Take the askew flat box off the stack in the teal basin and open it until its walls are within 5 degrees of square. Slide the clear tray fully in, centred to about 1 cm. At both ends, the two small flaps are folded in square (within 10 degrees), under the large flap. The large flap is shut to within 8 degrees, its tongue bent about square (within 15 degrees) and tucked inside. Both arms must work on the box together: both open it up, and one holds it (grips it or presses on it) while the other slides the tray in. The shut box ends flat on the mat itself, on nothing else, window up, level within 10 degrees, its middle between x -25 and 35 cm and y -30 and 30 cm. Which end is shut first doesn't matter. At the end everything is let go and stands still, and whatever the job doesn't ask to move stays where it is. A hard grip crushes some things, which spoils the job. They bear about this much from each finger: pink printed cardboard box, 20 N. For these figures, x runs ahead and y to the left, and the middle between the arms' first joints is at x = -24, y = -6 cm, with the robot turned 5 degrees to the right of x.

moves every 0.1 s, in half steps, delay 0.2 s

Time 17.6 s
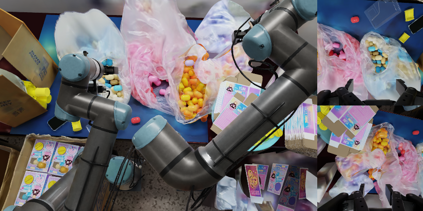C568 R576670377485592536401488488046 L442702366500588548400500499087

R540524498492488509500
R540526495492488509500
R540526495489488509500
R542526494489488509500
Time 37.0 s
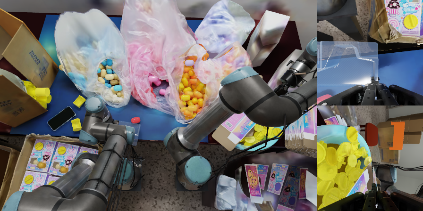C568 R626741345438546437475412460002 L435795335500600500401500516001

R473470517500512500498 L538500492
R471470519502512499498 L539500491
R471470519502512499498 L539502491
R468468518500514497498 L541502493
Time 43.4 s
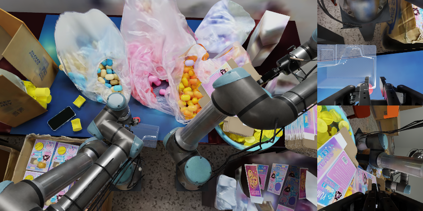C568 R605720358421547460463412471002 L459781332500600500401500516026

hold
hold
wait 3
R500498487 L494492505499500493524
R501498476 L486486509500498487524
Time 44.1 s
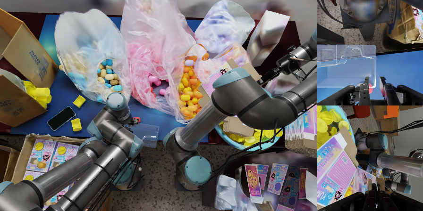C568 R605720358421547460463412471002 L459780332500600500401500516026

R502496465 L480478511499498480524
R503494456 L475474513499496477524
R503494453 L473472514500496474513
R494490455 L471470516501496473500
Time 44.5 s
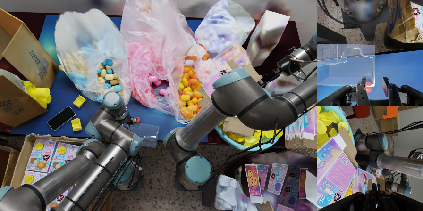C568 R605720355421546460463412471002 L458779333505600500401505515050

R485486460500502500498 L471470516501496473500
R478484464 L470468517500496472500
R473482468 L470468517500494472500
R474482472502502499498 L471470516500496474500
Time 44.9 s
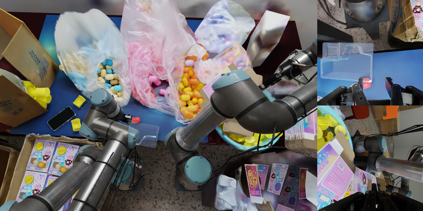C568 R605719350421546460463412471002 L454775335516599500402516514050

R468480480500504497498 L475474513501496476500
R464480488 L476478512501496479500
R461478493 L478480511500496482500
R457478499500504497498 L480480511500496482500
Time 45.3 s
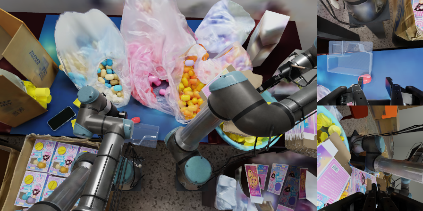C568 R601716347421547461462412472002 L451771336527596500404527512050

R454476501 L480480511500496482500
R453476503500504497498 L482480510500496482500
R453476503 L482480510500498482500
R454478501500504497498 L482482510500498484500
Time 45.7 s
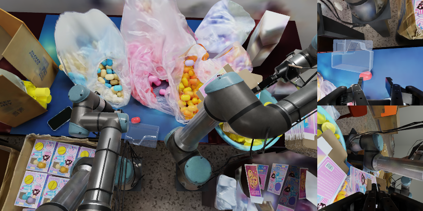C568 R596714347420547462461412472002 L449769338534594501407534511050

R453478503 L481482508500498484500
R454480504500506497498 L481482508500498484500
R453480505 L481482508499496483500
R451482507500506497498 L482482510499496483500
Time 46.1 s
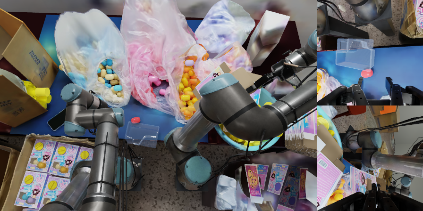C568 R591711348420548464460413473002 L447766339540591501409540510050

R451482507 L482480510499496483500
R451482509499506498498 L480480511500496482500
R451482509 L480480511500496482500
R455484508499506498498 L482482510500498484500
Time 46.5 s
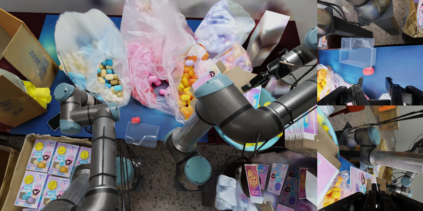C568 R586709349420549466458413474002 L445764340547588502412547508050

R455486508 L482482510500498484500
R455488511500506497498 L482482510500498484500
R453490513500506497498 L481482508499498483500
R452490514500506497498 L481482508500496482500
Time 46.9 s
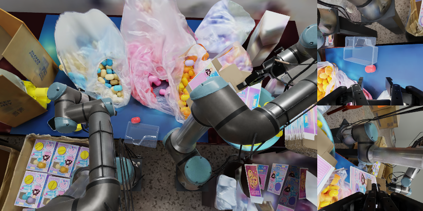C568 R581708350419549467457413475002 L442762341553585502415552508050

R451492517500506497498 L481482508500496482500
R451492517499506496498 L482480510500496482500
R451492517499508496498 L482480510500496482500
R456492516499506496498 L484482508500498484500
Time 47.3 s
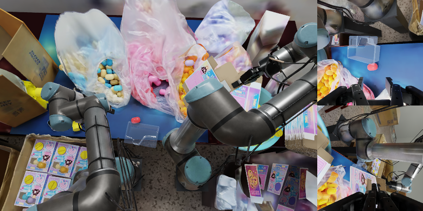C568 R575707352419550469456414476002 L440759342559581503419559506050

R456494516502506496498 L484482508500498484500
R456496516502506496498 L484484508500498484500
R456496518502508496498 L484484508499498483500
R454496520500508497498 L485484510499496483500
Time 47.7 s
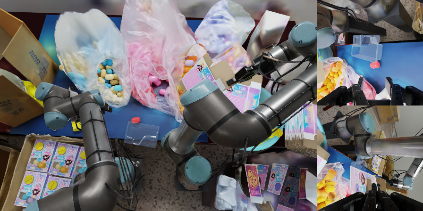C568 R570706353419551471454414478002 L438757343564577504423564506050

R452498521499508496498 L483482511499496483500
R452498521499508496498 L483482511499496483500
R452498521499508496498 L483482511499496483500
R454498520500508497498 L485484510500498484500
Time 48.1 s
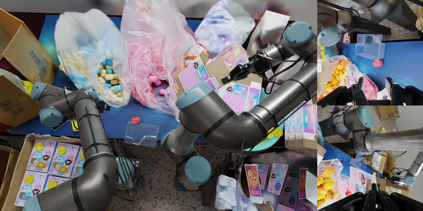C568 R565706356419552474452415479002 L436755344569572504428569505050

R454498520500508497498 L485484510502498483500
R454498520500508497498 L485484510502498483500
R452498521500508497498 L485484510500496482500
R451498519499508496498 L485484510499496483500
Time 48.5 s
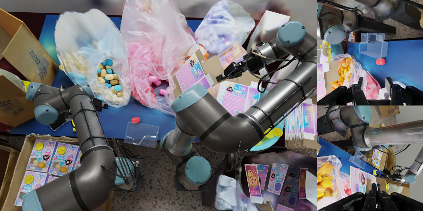C568 R559705358419553477450415481002 L435753346574567505433574504050

R451498519499506496498 L486484509499496483500
R451498519499506496498 L486484509499496483500
R451496519499506496498 L486484509499498483500
R454496520500508497498 L486484509500498484500
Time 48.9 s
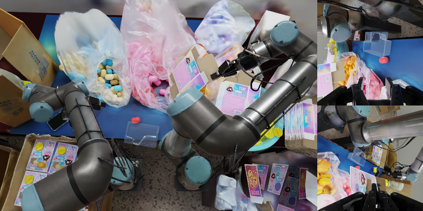C568 R554705361419554479448416483002 L433751347579562506438579503050

R454498517502508496498 L488484510502498483500
R454498517502508496498 L488486510502496483500
R453498515502508496498 L488486510500496482500
R450498515500506497498 L488486510500496482500
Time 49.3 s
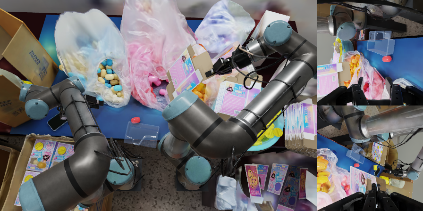C568 R549705363419556482447417485002 L431749348583556507444583503050

R450498515500506497498 L488486510499496483500
R450498515499506496498 L489486512499496483500
R450498515499508496498 L489486512499498483500
R453498513499506496498 L489486512500498484500
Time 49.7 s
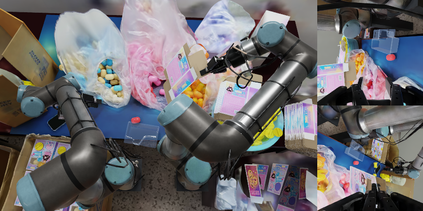C568 R543705365419557484445418486002 L430747349586550508450586502050

R454498510500506497498 L490486510500498484500
R454498510500506497498 L490486510500496484500
R452498508500506497498 L490486510500496482500
R450498508500506497498 L490488510500496482500
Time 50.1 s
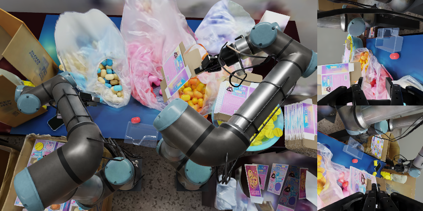C568 R538705367420558486443418488002 L429745350589544509456590501050

R450498508500506497498 L490488510500496482500
R450498508500506497498 L490488510500496482500
R450498508500508497498 L490488510499498483500
R454498507500506497498 L490488510500498484500
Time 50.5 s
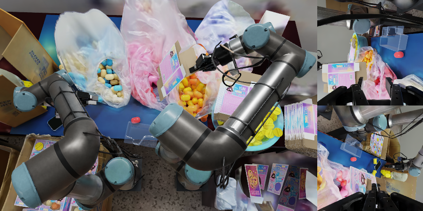C568 R532704368420559488442419490002 L428743352592537510462593501050

R453498505500506497498 L490488510500498484500
R453498503500506497498 L490488510500498484500
R450498502500506497498 L490488510499496483500
R449498501500506497498 L490488510499496483500
